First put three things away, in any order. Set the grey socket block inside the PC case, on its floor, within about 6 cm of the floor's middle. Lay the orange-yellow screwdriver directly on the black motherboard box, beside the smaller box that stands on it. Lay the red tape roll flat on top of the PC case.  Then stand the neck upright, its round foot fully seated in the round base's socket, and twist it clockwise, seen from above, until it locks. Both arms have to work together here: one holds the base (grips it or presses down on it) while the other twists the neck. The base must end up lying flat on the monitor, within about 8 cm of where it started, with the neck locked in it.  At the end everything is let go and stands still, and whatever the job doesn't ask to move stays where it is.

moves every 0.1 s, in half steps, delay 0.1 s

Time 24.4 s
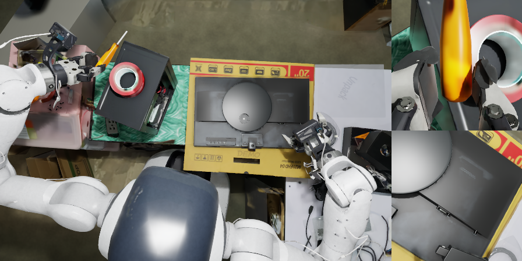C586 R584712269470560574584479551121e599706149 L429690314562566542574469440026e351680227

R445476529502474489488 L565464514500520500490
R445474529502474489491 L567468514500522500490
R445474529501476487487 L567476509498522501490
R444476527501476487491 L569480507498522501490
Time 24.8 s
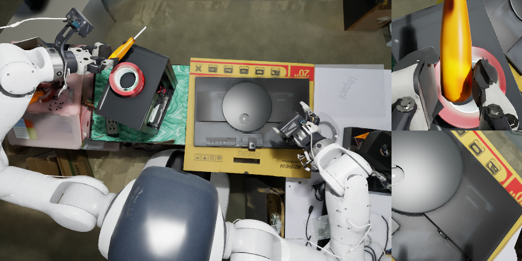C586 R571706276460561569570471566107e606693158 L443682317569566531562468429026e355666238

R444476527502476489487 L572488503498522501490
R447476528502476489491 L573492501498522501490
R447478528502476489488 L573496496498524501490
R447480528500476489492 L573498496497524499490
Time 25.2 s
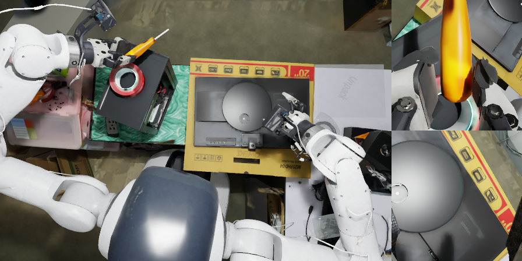C586 R559700282454562563555464576092e609678168 L457679317573566518550466420026e362656247

R447480528500476487488 L574504494497524499490
R445476529502476489491 L574508492497524499490
R445478529502476489487 L572510488496524500490
R447480530502478489491 L572512486496524500490
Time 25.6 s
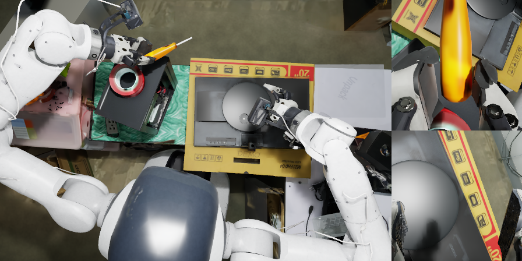C586 R547695288448565555538460583078e607664179 L471681316575566503536464414026e371650256

R447478530502478489488 L569514485497524499490
R447478528502478489491 L567516484497522497490
R456482525502482489487 L555512486497518497490
R465486520501486491491 L543510488497514499490e537486520
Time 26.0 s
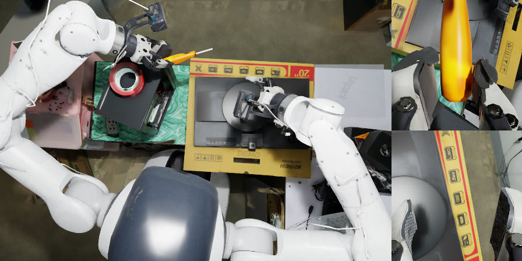C586 R536690294445568548522456587063e603653190 L484684314575565490521462410026e381648264

R471490515500488494495 L533508492497510499490e533486513
R477492513500490496500 L531508491498510501490
R479492512502492495500 L531506491500510500490
R479492512502492495500 L530508489499510498490
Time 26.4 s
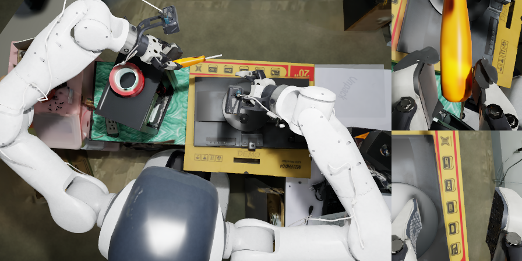C586 R530688297444570544513454588057e599649197 L490686312574565483514460409026e387646267

R478492510500490496500 L530508489497510499490
R479492512500490494500 L532508488497510499490
R479492512500492494500 L532508488499510498490
R477492513500492496500 L530508489497510499490
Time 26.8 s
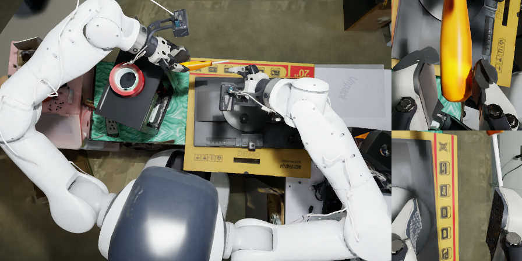C586 R526686299444572541506453588057e596646202 L495688311573565478508459409026e392646270

R481494511500492496500 L528508490497508499490
R484494508500492496500e481480513 L526506490499508498490
R488496507501494497500e482480509 L522504490499506498490
R498500505 L516500492
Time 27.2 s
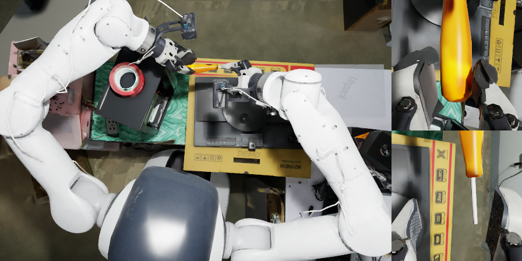C586 R521684301443573539499453588057e593644206 L499690309571565473504458409026e396647272

R499500503500498496500 L514500493499504498490
R495498504 L514500493
R493496505501496497500 L516500492499504498490
R492496503 L516500492499506498490
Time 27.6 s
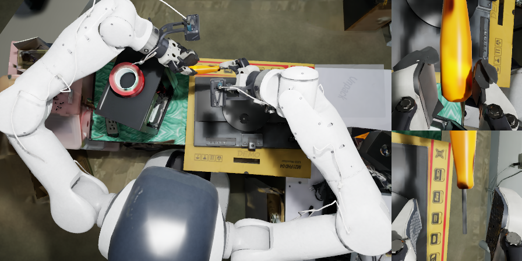C586 R520684302444574538497452588057e591642207 L501691309571565472502458409026e398647273

R492498503499496498500 L516500492
R494498502e486486503 L512500493
Re491488499 L509498495
R504502500 L507496495
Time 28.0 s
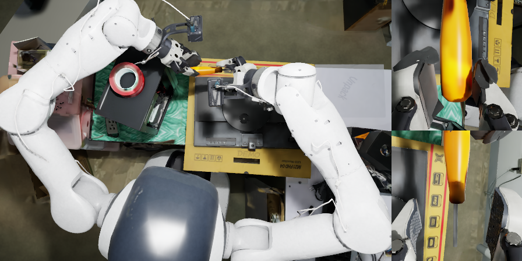C586 R518683303443574537495452588057e590641208 L502692308570564470500458409026e400648273

R504502500 L507496495
R504502500 L507496495
R504502500 L507496495
L505498496
L503498497
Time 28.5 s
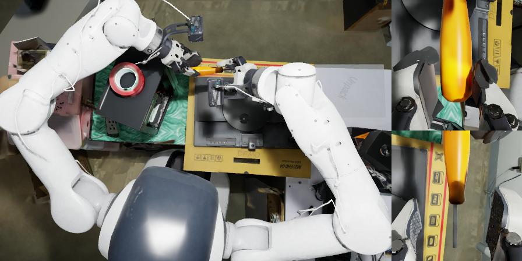C586 R519683303444574537495452588057e589640208 L503692308571564470500458409026e400648273

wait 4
R491514510501502502500
R482526515
R481530511499502503500
R482524509
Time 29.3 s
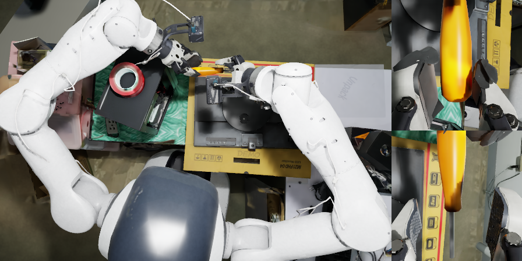C586 R518686305444573538497452587057e589641209 L503691308571564470500458409026e400648273

R484520508
R485518506
R489512504
R489510504e487488505
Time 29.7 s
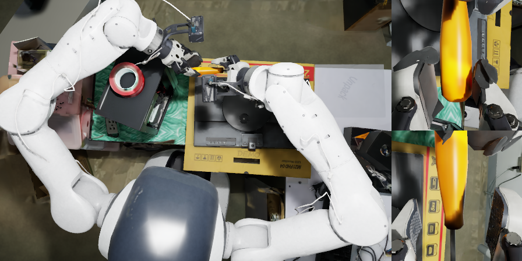C586 R515690306444573539497452588057e588642212 L503691308571564470500458409026e400648273

R489510504e487488505
R493508505
R493508505
R493506505
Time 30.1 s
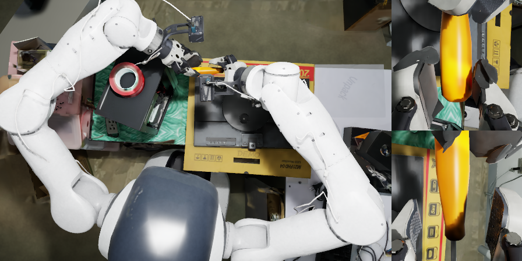C586 R514691307444573538497452588057e586640212 L503691308571564470500458409026e400648273

R494504502500498500460
R496504501500498500460
R496502501500500500460e491490499
R496500500500500500475e491490499
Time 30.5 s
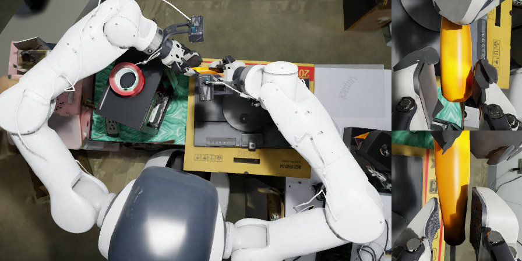C586 R513693308444573538497452588024e586640213 L503691308571564470500458409026e400648273

R496498501500500500479
R496498501501500502479
R496498501501500502479
hold
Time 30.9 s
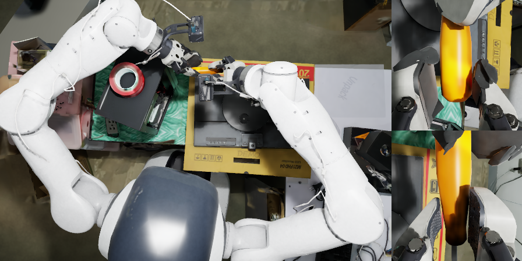C586 R513693308444574538497452588022e585640213 L503691308571564470500458409026e400648273

hold
L500500500498500501532
L500498500498500501532
L500500500500502500526
L497502503500500500508
R531502497 L474488512
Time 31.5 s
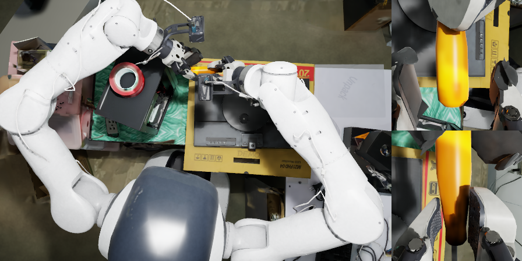C586 R513692308443573538497452588022e585640213 L503691307571563469499457410055e400648274

R558504496498502501490 L453472517
R574512492497512503490 L437466521501496497500
R572518486495516504490 L432474517503494497500
R566522478494518507490 L428484514500494496500
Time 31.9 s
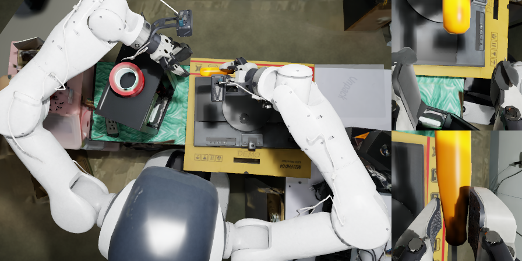C586 R521693307444573539500452588022e590642209 L496687310571564469500457410056e396647272

R566522476495520508490 L427492510
R564524472496520506490e529510447 L427496510501496497500
R564524472496522506490e527512445 L429494509502494495500
R564526470495522508490 L426496506500494496500
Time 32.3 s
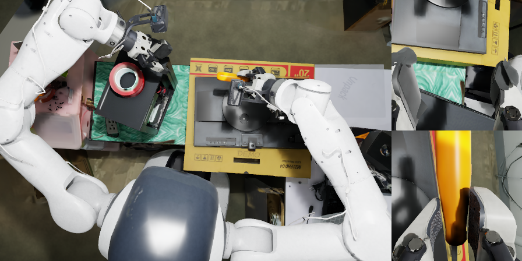C586 R534698302446572544514456589022e596645200 L481685312573562472502458409056e386649268

R564526470495522510490 L426500506501494497500
R561526469496524508490 L427502506501492497500
R558526468496524508490 L427504506500492496500
R556526467497524510490 L427506504500492496500
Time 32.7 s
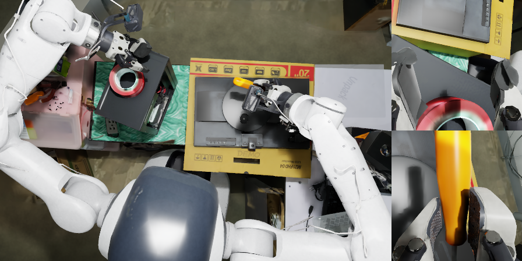C586 R547703297450570551531460586022e602650189 L467685313576561476505458409056e376652262

R558526468497526510490 L429508503501490497500
R558526466497526510490 L428510501503488497500
R555524465497526510490 L427514499503488497500
R553524465497528510490 L429518499501488497500
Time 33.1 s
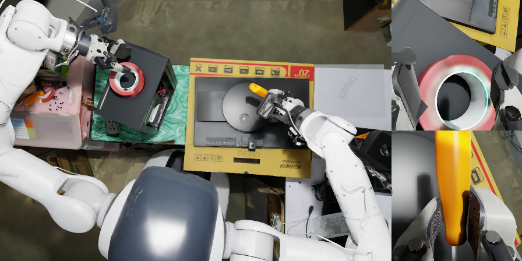C586 R561709289457569559551464579022e607664175 L451687314579559483511459409056e366658254

R551524466499528509490 L431520498502486499500
R551524464500528511490 L432524495502484499500
R550522462500528511490 L434526495502484499500
R548522463500530511490 L435530492502482499505
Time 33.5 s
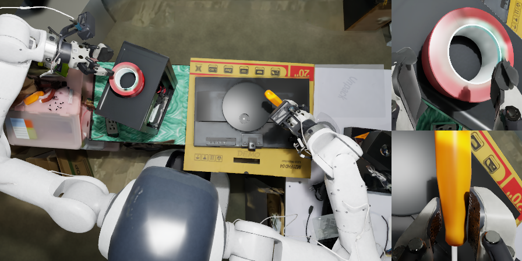C586 R573714282467568565568469567022e608684164 L436692314580559492520461410056e359665245

R549518465502532510490 L437532491502480499505
R548520463502532510490 L441536490502480499500
R547524459499532509490 L444540487502478499500
R548526457499532509490 L448544485503476501500
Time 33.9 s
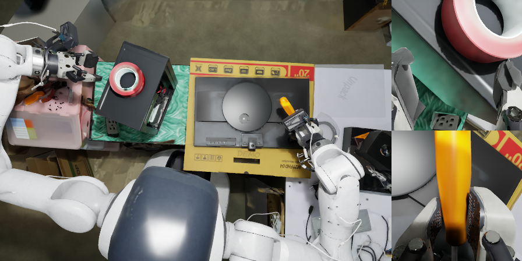C586 R582718275477567571581473552022e602706158 L425698312580560503532462413061e353673235

R548526457499534509490 L449544485503476501500
R549528454499536509490 L455546483503476501500
R547526453498536507490 L457550482501476502500
R547528453498536507490e461516453 L460554479501474502505
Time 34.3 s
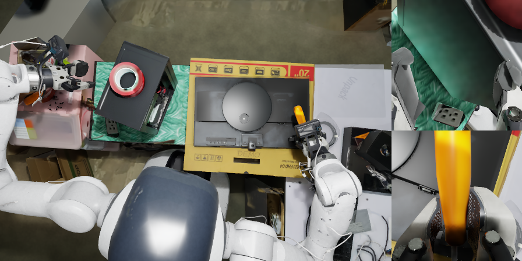C586 R593723267491566574593479530022e593719151 L414708310577561519548465419061e350684222

R544526452498536507490e462504450 L462556478501474504505
R547530448496536508490 L465558475501474504500
R545530449496536508490 L469558475501472502500
R545528449498538507490 L471560473501472502500
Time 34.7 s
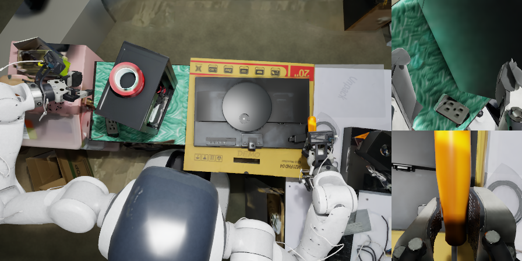C586 R604729256510567573599484501022e584722141 L405721306569563536565468431065e352694206

R543528450498538507490e468494459 L474562471500472504500
R545528449498538507490e474484458 L478562470500472504500
R546530447496536506490 L482562468501472502500
R545530449496536508490 L483564466501472502505
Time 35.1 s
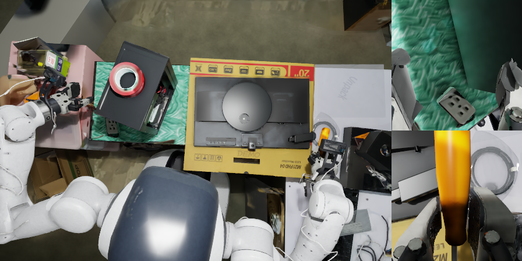C586 R614734246526568568596489474022e577723135 L399733301557565550580472446065e357701191

R546528451499538509490 L487566464501472504506
R546528451499538509490e481490477 L491566465501472504505
R546530451498536507490e487484477 L494566462501472502500
R548530450498536505490 L498564460501472504500
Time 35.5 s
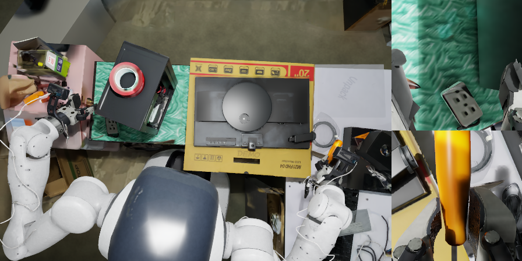C586 R624739236540571559585495448022e572723131 L395746295542565563590477464071e366706176

R548530452498536507490 L502564459501472504500e571522433
R548530457499534509490 L507564457503474503500e576520435
R549532459499534509490e504490494 L508562459505472502500
R551532460500534506490e509486497 L511552462503478501500
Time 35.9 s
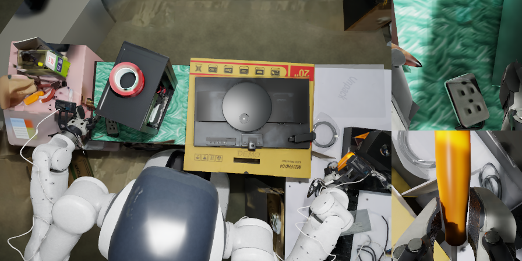C586 R633744228549573548572498430022e571723130 L393757288527565571596482480071e378710164

R552532462498532505490 L513544467503484501500
R553532465498530507490 L510534475503486501500
R555530471500528506490 L511530477500488500500
R558530472500528504490 L509526479501490502500
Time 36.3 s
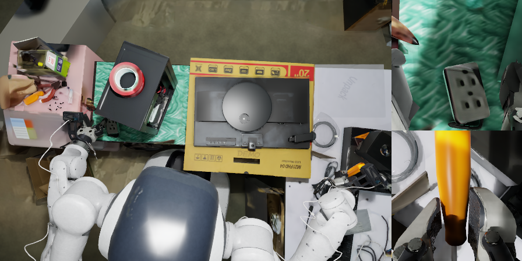C586 R646750219556575534550501413022e574721131 L395766282514563577599486494071e389710156

R557530475498526505490 L509524479503490501500
R559530480498524505490 L509524479503490501500
R561532482498524505490 L509526479501490502500
R562532483500522504490 L511528479501490502500
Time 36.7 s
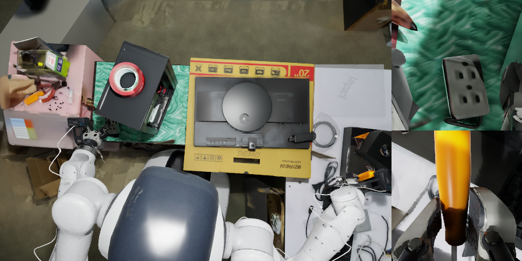C586 R658757214559578522532502405022e578722135 L396770279507561579599489500072e396709152

R562530488500520504490 L511528477503490501500
R560532490498520505490 L511526477503490501500
R561532492498518505490 L511526477501490502500
R552528496498514505490 L511526477501492502500
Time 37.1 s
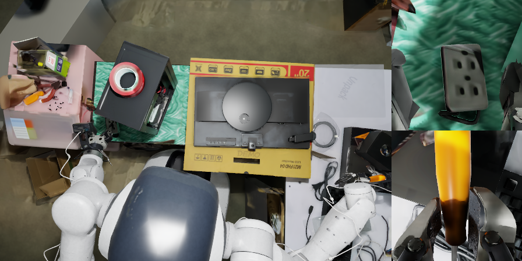C586 R671763211559580512518502402022e585722142 L398774275500558581599491507071e402708150

R544522497497512503490e516512539 L511526477503492503500
R533518498499508503490e509516535 L507520485
R524516502501506502490 L505512492
R521516499499506503490 L500504496
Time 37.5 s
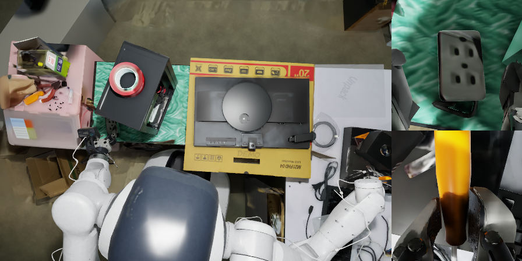C586 R679767210558581507511501401022e588723148 L399777272495557582599493510071e406707148

R523516498499506503490 L501504497
R523516500e506512528 L501504497
R522518501498504501490e502514529 L501504497
R517522500501506502490 L499504498
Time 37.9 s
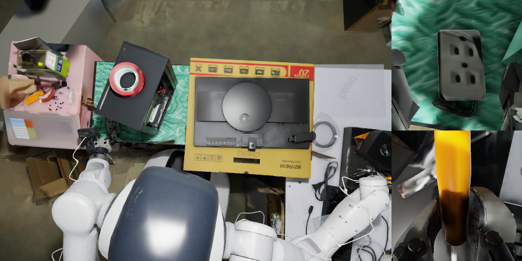C586 R684770210558582504506500400022e590724153 L399778272495557582599493511071e406707148

R517522500501506502490
R509514501
R504514500
R506516500
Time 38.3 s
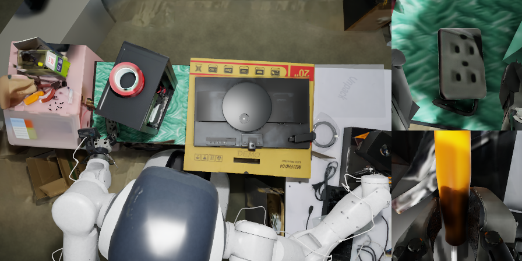C586 R687773209557582502503501400022e591725157 L399778272495557582599493511071e406707148

R506520500e494514519
R503514501e494514517
R499512503
R500510500
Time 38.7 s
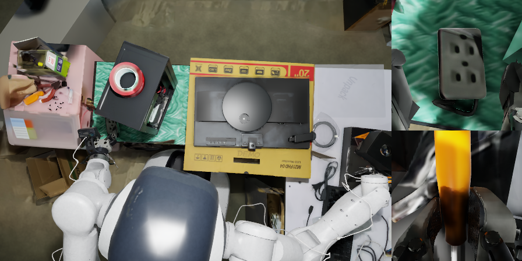C586 R688776209557582502503501400022e590727159 L399778272495557582599493511072e406707148

R499514498
R500514500
R500514500499500503490
R498510501e495510515
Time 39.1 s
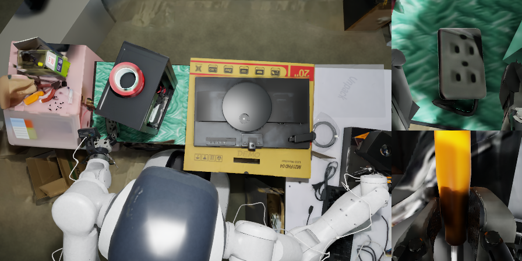C586 R689778209557582502502501400022e590728160 L399778272495557582599493511072e406707148

R499504503e493510511
R497504503
hold
hold
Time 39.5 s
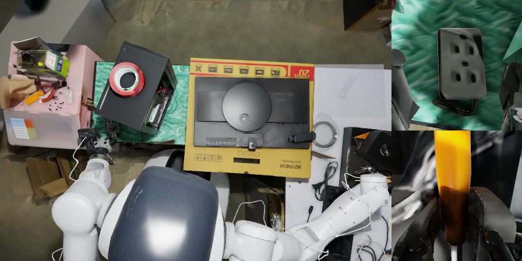C586 R689778209557582502503500400022e589729161 L399778272495557582599493511072e406708148

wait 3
R500498500500500500525 L504524499501500504500
R500498500500500500525 L506550500503500508500
R500498500500500500520 L511556500505498507500
R500498500500500500505 L511548500504496505500
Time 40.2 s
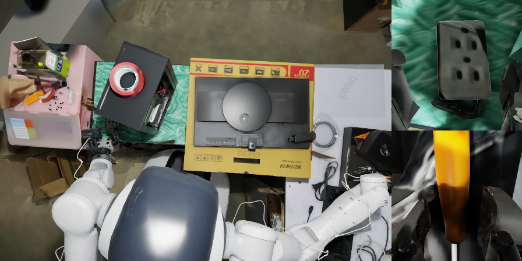C586 R688778209556583502503500400043e589729161 L399784272493555583599497511072e407710149

R496468501 L509534501501498504500
R491440503 L507522502
R494426507 L504514500503498503500
R495450504 L502510499
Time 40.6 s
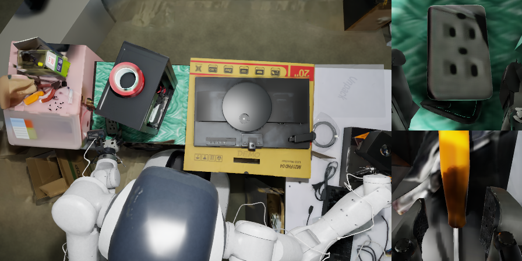C586 R687771210556583502503501400045e590727160 L401790272490554584599499512072e409714151

R494460502 L504506499500500500460
R492462501e506492498 L501500502500500500460
R497460503e506492498 L501500502500500500460
R498468505 L501500502500500500460
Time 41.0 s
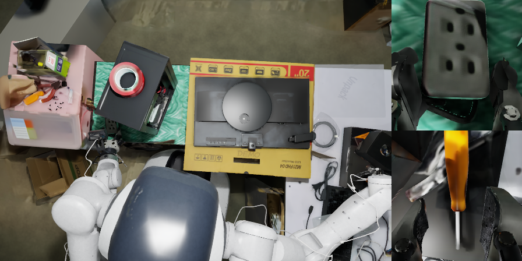C586 R685763210556583502503500400045e592725158 L401791272489553584599499513055e409715151

R499474503 L500500500500500500460
R498480501 L500502500500500500460
R498484501
R498486501
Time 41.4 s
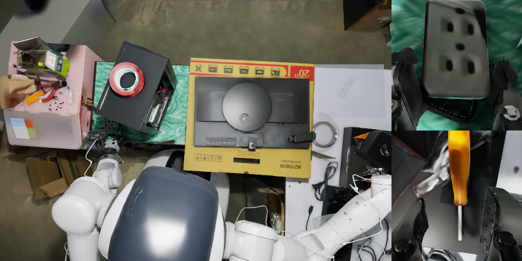C586 R685758211556583502503500400045e593723157 L401791272489553584599499513055e409715151

R498486501
R498488501
R500488500
R500490500e507484491
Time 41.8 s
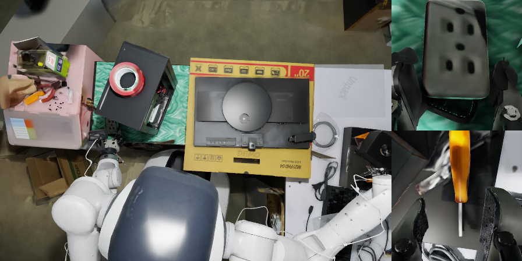C586 R684756211556583502503500400045e593722157 L401791272489553584599499513055e409715151

R501492502e507484491
R502496499
hold
hold
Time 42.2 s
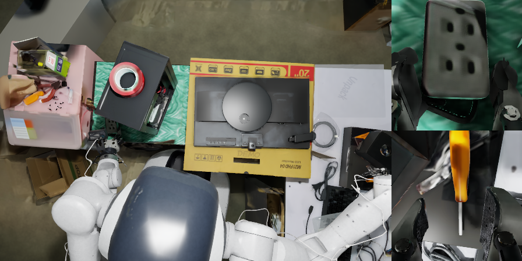C586 R684755211556583502503500400045e594720155 L401791272489553584599499513055e409714151

hold
R476472509499494498500 L492456507501506497490
R453444517500486496500 L484410514505510496490
R455450521502480493500 L477394525511512496490
R459474517502480493500 L483414528511514494490
R458488513500480496500e481500466 L483424530511514494490
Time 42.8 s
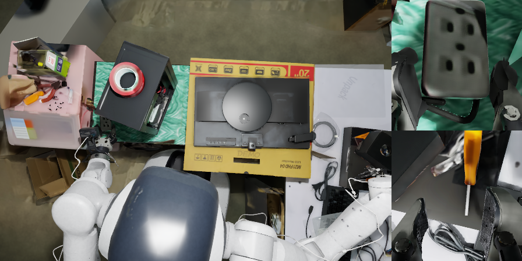C586 R677747214559581508513501401045e592720151 L399778275498551586600494507055e404709149

R474490510500486496500e491490471 L487446522508510497490
R475492507500486496500 L489446523507510495490
R464490513502480495500 L491436527507514491490
R459490517502478495500 L487422533511516494490
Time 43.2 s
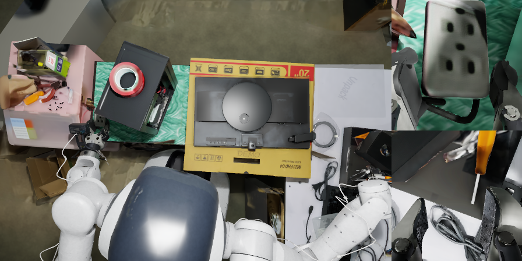C586 R671745217560579515523501403045e590720147 L397769279506548587599488500055e399707150

R474494510502486495500e488492474 L491446522508510497490
R474494510502484495500e489486470 L495446521508510497490
R466492511500480496500 L497434527508514493490
R459492515502478495500 L495422532510516492490
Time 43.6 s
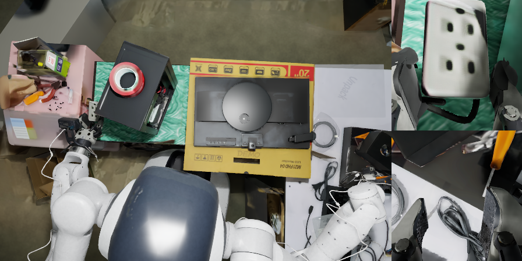C586 R664743220560576526538502408045e586720141 L395756284517543589598482490055e393706152

R474494510503486497500 L496448523508510497490
R472494510503484497500e487490475 L499446522508510497490
R465492515504478494500e483488470 L507434525508516493490
R460494513502476495500 L505422530509518495490
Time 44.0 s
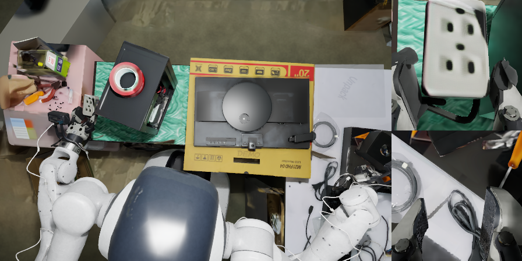C586 R657741224558573536551503414045e582721138 L395745289527538588595477480055e386705155

R473498508501486497500 L501448519506510498490
R474494510503486497500 L504448518506510498490
R465492515505480496500 L514434520507514495490
R459490517505478496500e478500480 L514422527509516497490
